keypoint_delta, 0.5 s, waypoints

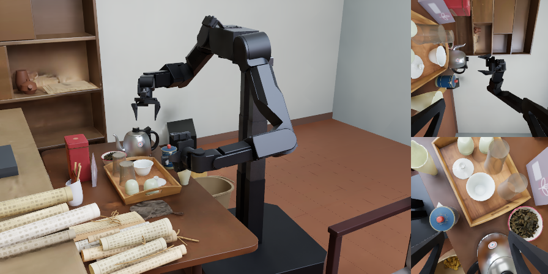R -277 597 1893, 0 88 -47, -100 0 0, 83. L -121 588 1501, -59 0 81, -1 -100 0, 97. Base. Camera 838, 0 34 94, 100 0 0

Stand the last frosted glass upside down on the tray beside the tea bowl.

R503494513503500500494500500 L500500500500496500500505500 B500500500
